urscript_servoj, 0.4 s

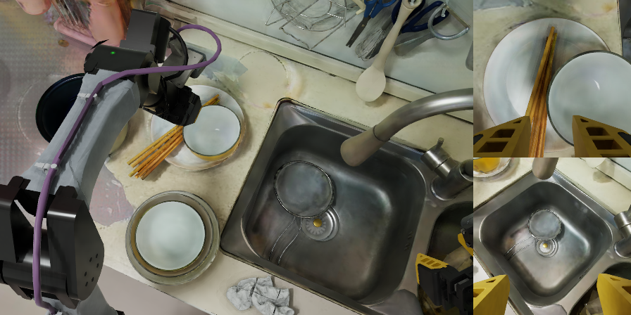R joints -59 56 60 -90 -46 -84, 165 -276 224, 64 32 -70, 45 -89 0, 63. L joints -8 109 92 -55 12 15, 421 139 127, 27 -25 -93, -44 -89 12, 29. Camera 69 22 809, 35 1 -94, 6 -100 1
servoj([-1.0218, 0.9694, 1.0423, -1.5689, -0.7944, -1.4601]) # right
rq_move(81) # right
servoj([-0.1324, 1.9070, 1.5986, -0.9526, 0.2135, 0.2668]) # left
rq_move(176) # left

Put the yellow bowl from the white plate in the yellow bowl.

rq_move(80) # right
servoj([-0.1406, 1.9522, 1.5351, -0.8515, 0.2109, 0.2589]) # left
rq_move(173) # left
